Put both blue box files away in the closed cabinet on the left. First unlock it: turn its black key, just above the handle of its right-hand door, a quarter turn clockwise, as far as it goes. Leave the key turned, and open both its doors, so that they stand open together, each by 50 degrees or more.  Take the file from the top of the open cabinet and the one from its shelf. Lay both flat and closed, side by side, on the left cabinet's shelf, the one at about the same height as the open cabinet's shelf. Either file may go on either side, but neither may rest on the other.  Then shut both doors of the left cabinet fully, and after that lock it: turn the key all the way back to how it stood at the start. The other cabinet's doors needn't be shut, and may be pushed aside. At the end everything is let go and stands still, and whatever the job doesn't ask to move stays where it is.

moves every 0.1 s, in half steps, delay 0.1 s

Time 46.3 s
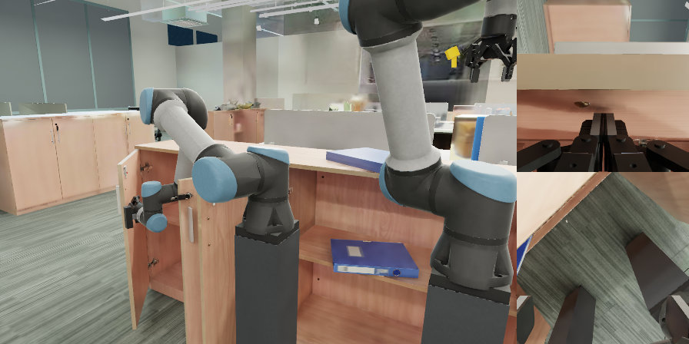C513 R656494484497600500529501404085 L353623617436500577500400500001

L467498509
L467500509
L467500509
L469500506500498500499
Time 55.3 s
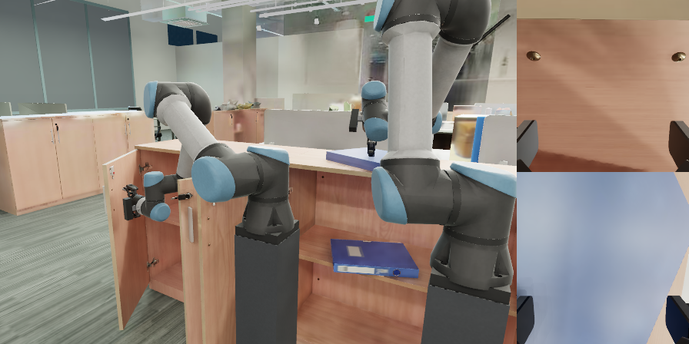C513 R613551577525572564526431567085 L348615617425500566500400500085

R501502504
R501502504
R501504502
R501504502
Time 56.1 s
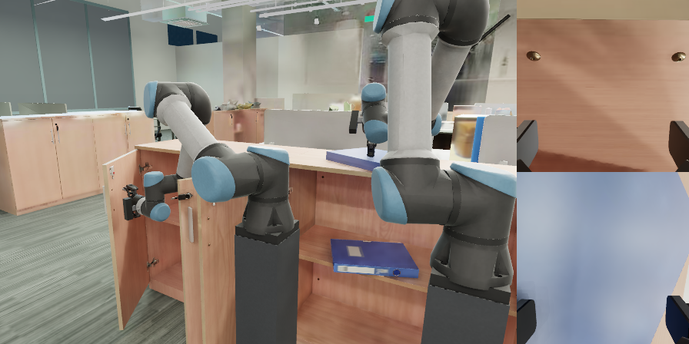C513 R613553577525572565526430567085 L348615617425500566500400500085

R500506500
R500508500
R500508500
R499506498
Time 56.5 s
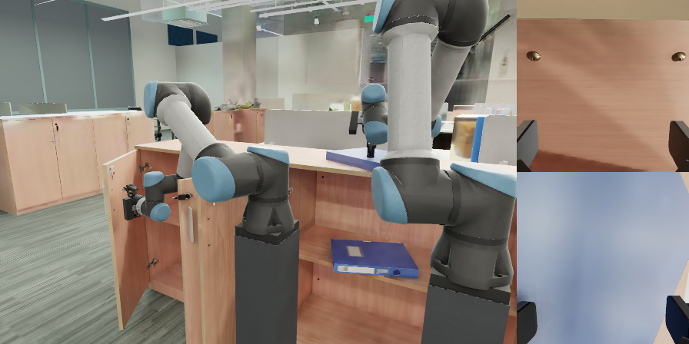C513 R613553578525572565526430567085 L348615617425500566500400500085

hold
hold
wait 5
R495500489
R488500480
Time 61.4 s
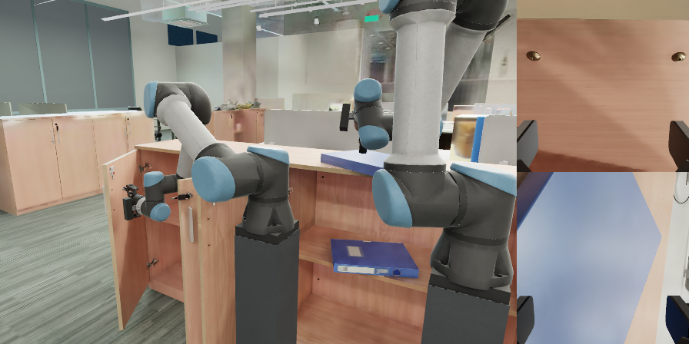C513 R595541549523555580520417552085 L348615617425500566500400500085

R474474437526492495500
R484482455516496498500
R492494479506498498500
R498500494
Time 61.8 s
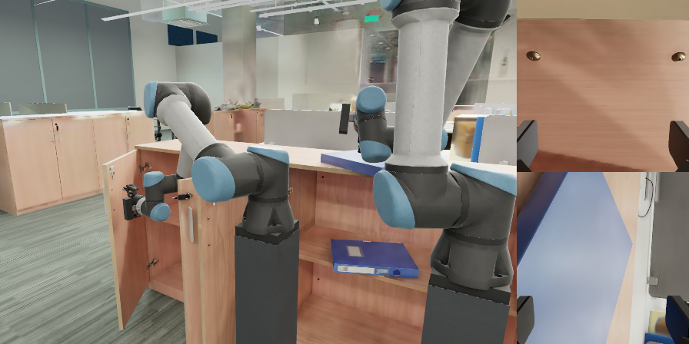C513 R591537541521545587517411542085 L348615617425500566500400500085

hold
hold
hold
R501506498
R500516494502502499500
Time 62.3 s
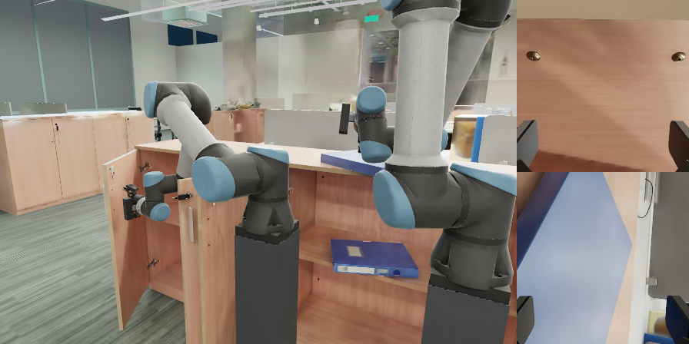C513 R591537541521545587516411542085 L348615617425500566500400500085

R499534488505504496500
R497550480507506494500
R496560470506506492500
R497562459506508492500
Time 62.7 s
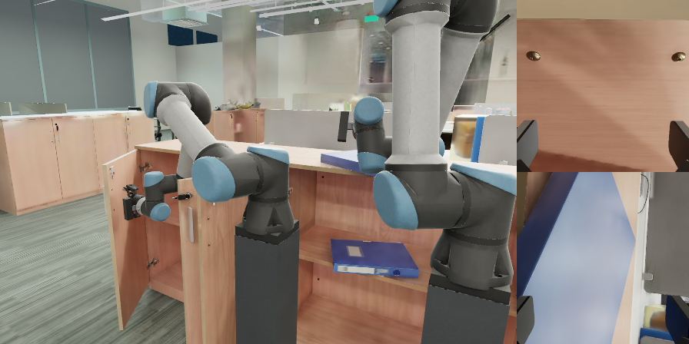C513 R591544537525540588515409538085 L348615617425500566500400500085

R499562451508508492500
R500558446508508492500
R502552446509508494500
R502542448507506494500
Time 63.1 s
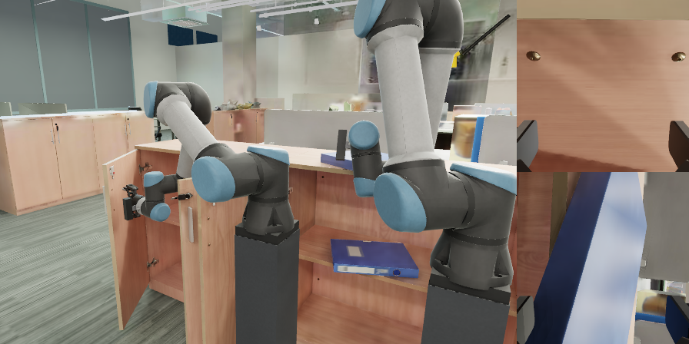C513 R591553528531534589512406531085 L348615617425500566500400500085

R504532455505506496500
R504520470
R503510487
R501506496
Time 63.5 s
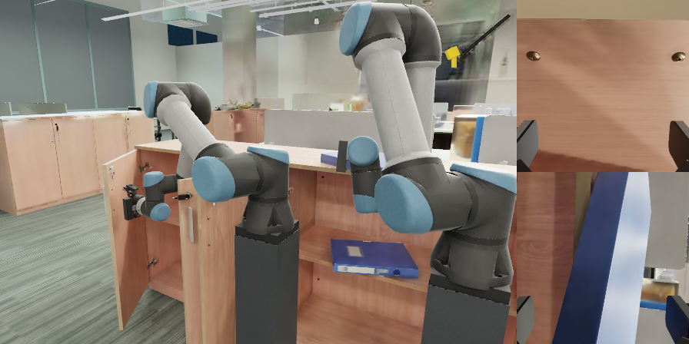C513 R591557522534531589512405528085 L348615617425500566500400500085

R500504500
R500504500
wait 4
R501502510504500499500
R504504538514498496500
R511508570525498491500
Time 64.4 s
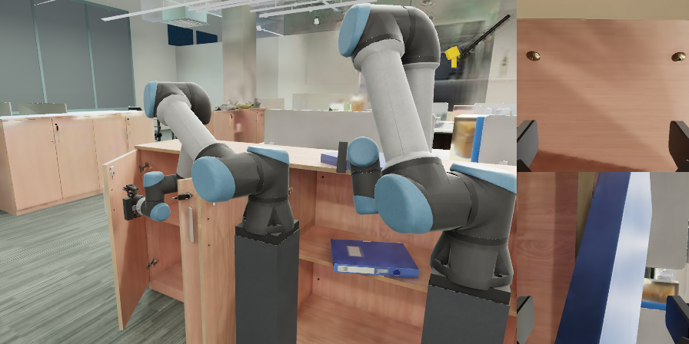C513 R591558524534528590511404526085 L348615617425500566500400500085

R519518584534498487500
R527526576536500486500
R529532554534500487500
R523524531522500490500
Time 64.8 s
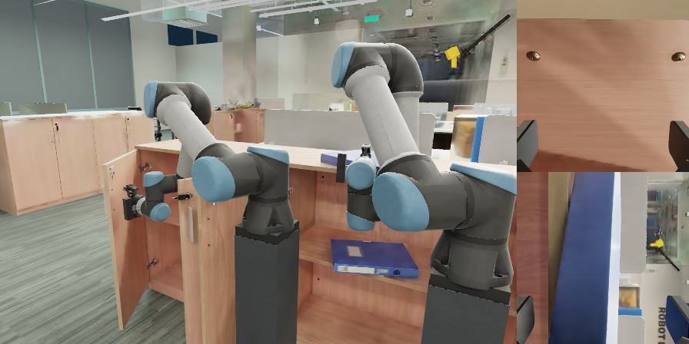C513 R595561538535505594503400505085 L348615617425500566500400500085

R512514513511500495500
R505502505
hold
hold
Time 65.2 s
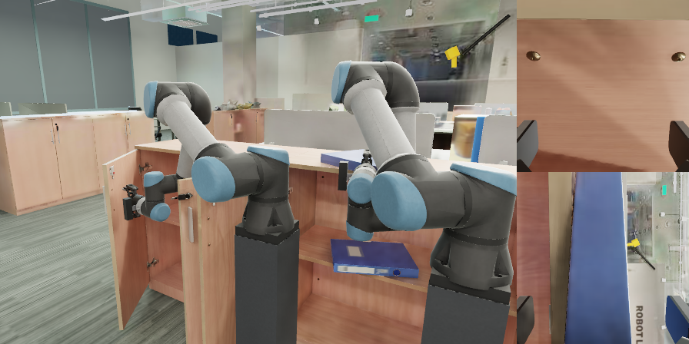C513 R597563539534500594500400500085 L348615617425500566500400500085

hold
R501500502500502500460
R500500500500502500460
R500500500500500500460
R500498500500500500460
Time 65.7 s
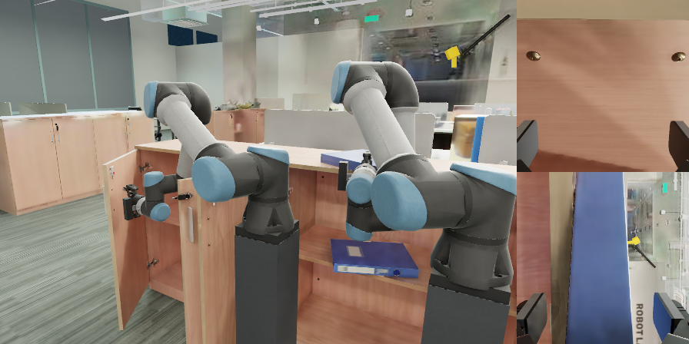C513 R597563539535500594500400500055 L348615617425500566500400500085

R500498500500500500460
R500500500500500500460
R500498500500500500464
R500500500500500500464
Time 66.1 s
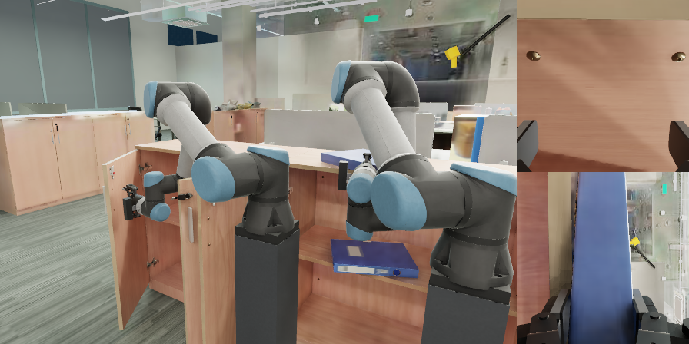C513 R597563540535500594500400500036 L348615617425500566500400500085

R499500498500500500464
hold
hold
hold
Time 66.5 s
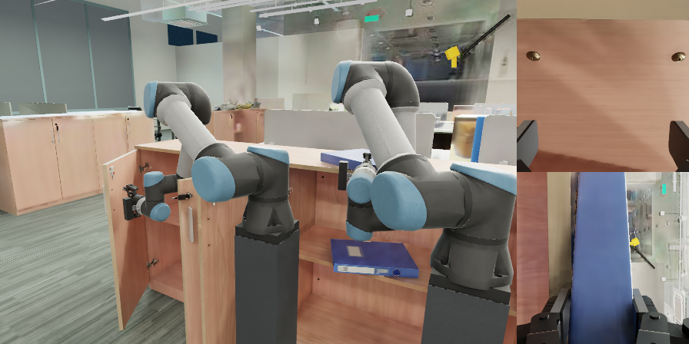C513 R597563539535500594500400500036 L348615617425500566500400500085

hold
R500490500
R500478500
R500468500
R500466500
R500470500
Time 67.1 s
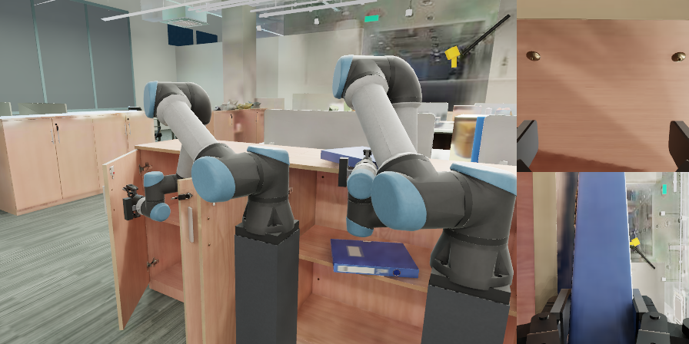C513 R597559540535500594500400500036 L348615617425500566500400500085

R500474500
R500486500
R500492500
hold
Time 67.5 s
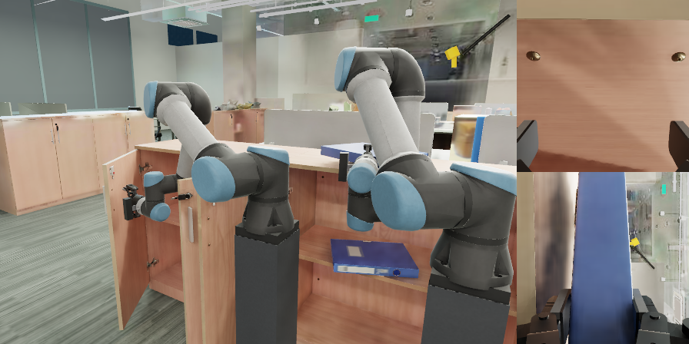C513 R597556540535500594500400500036 L348615617425500566500400500085

hold
R488480524504496501490
R457430584515482502490
R418354649528466503490
R394284674534456501490
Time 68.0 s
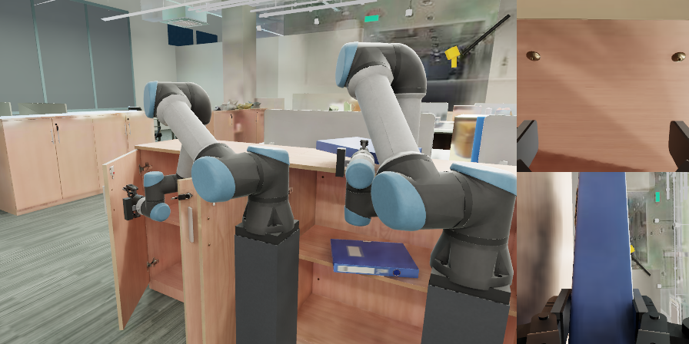C513 R590545553525494597502400493036 L348615617425500566500400500085

R429342611523472500490
R441344580520476499490
R458382551515482500490
R465398541513484501490
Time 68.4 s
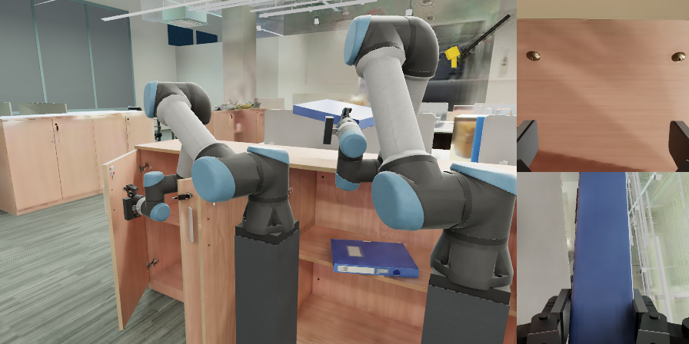C513 R577515572507480598504402479036 L348615617425500566500400500085

R492472508
R502496499
R502496499
R500496500
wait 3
R498498507
R491498521499496498490
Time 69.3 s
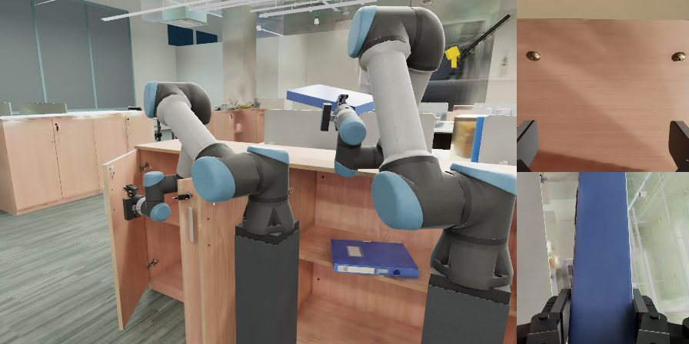C513 R576511573505478597505403478036 L348615617425500566500400500085

R483500544498488494490
R473502568496480493490
R468504588494476491490
R465504599494472491490
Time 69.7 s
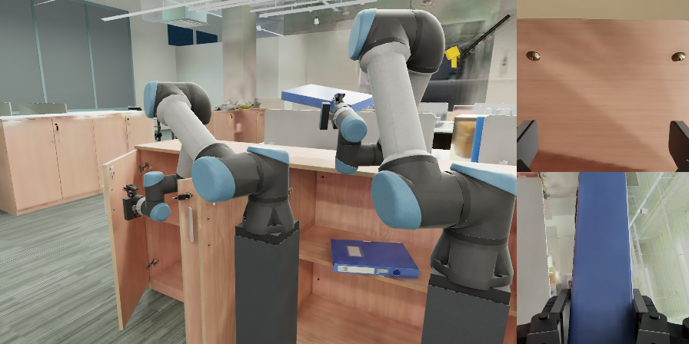C513 R571510583494480598503402480036 L348615617425500566500400500085

R465506607493468489490
R467506608491462490490
R471506607489460491490
R476504602490458492490
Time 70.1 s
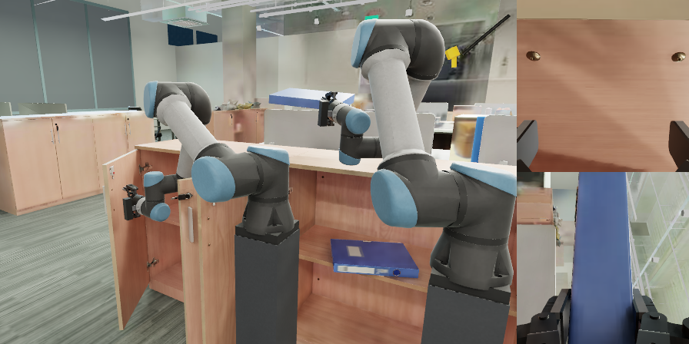C513 R565510603471486595501401485036 L348615617425500566500400500085

R484504593490458492490
R491502581490456492490
R499498566488456495490
R506496554488458495490
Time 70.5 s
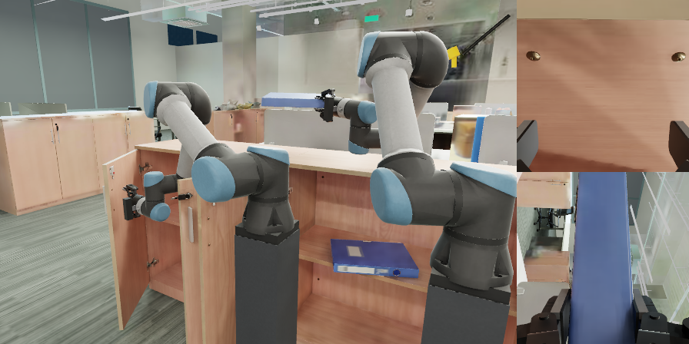C513 R562509618445493583500400492036 L348615617425500566500400500085

R515494541491460496490
R521492530491464498490
R524490520492468500490
R524490512492472500490
